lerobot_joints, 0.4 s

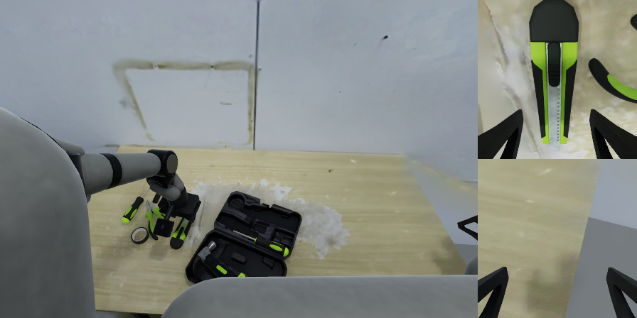R joints 39 50 53 -113 19 45 -53, 360 -536 147, 57 9 -82, 17 -99 1, 89. L joints -47 33 -74 -61 -100 -50 -9, 449 243 42, 0 1 -100, 28 96 1, 60. Torso joints 720. Base. Camera 65 59 699, 69 1 -72, 0 -100 -2
{"right_j1.pos": 39.0, "right_j2.pos": 50.1, "right_j3.pos": 53.4, "right_j4.pos": -113.4, "right_j5.pos": 19.4, "right_j6.pos": 45.2, "right_j7.pos": -53.0, "right_grip.pos": 99, "left_j1.pos": -47.1, "left_j2.pos": 33.0, "left_j3.pos": -73.5, "left_j4.pos": -60.6, "left_j5.pos": -99.8, "left_j6.pos": -50.0, "left_j7.pos": -9.3, "left_grip.pos": 67, "t1.pos": 720.0, "forward.pos": 0.0, "left.pos": 0.0, "turn_left.pos": 0.0}

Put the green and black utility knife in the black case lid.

{"right_j1.pos": 39.0, "right_j2.pos": 50.1, "right_j3.pos": 53.4, "right_j4.pos": -113.4, "right_j5.pos": 19.4, "right_j6.pos": 45.2, "right_j7.pos": -53.0, "right_grip.pos": 99, "left_j1.pos": -44.9, "left_j2.pos": 30.0, "left_j3.pos": -72.3, "left_j4.pos": -55.9, "left_j5.pos": -103.5, "left_j6.pos": -49.0, "left_j7.pos": -6.9, "left_grip.pos": 68, "t1.pos": 720.0, "forward.pos": -0.1, "left.pos": 0.2, "turn_left.pos": 0.0}
